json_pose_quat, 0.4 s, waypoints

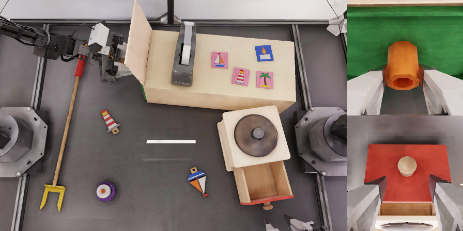R -214 -258 107, 53 9 -85, -17 99 0, 44. L 229 99 63, -10 -92 -37, -99 11 0, 32. Camera -161 4 795, 30 -1 -95, 0 -100 1
{"right": {"position": [-0.214, -0.258, 0.107], "rotation": [0.277, -0.082, 0.957, 0.022], "gripper": 0.044}, "left": {"position": [0.229, 0.099, 0.063], "rotation": [0.418, 0.552, -0.618, 0.373], "gripper": 0.032}}

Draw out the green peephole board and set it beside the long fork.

{"left": {"position": [0.229, 0.104, 0.064], "rotation": [0.416, 0.555, -0.617, 0.373], "gripper": 0.012}}
